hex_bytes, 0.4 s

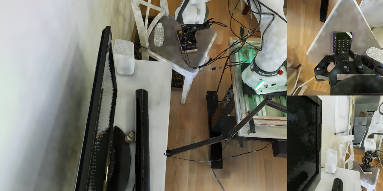R 318 1341 1160, 1 100 2, -98 1 -20, 54. Camera 1296, 0 89 46, 100 -1 0

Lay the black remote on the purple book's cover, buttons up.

7B97D48B87F4809817D71
